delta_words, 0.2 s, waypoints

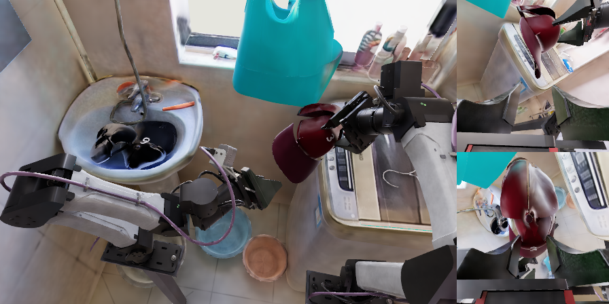R 252 543 458, -18 77 62, 63 57 -53, 49. L 91 606 361, 75 0 66, 52 -61 -59, 61. Camera 1288, 0 80 59, 100 0 0

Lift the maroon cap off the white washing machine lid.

R right 2 up 7 away 8 tipaway 2 tipright 1 close 42 L right 3 up 14 near 4 tipaway 2 ccw 1 tipright 6 close 1
